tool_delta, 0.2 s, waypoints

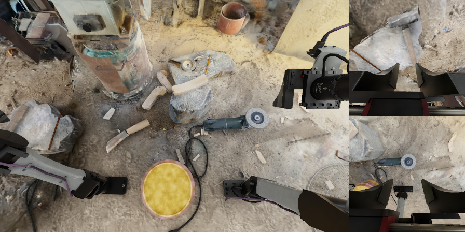R 353 410 197, 0 89 46, 100 1 -1, 87. L -694 535 198, -35 92 -18, -85 -23 48, 49. Camera 704, -1 94 35, 100 1 0

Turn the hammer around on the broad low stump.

R500500500 L515511519504508483501
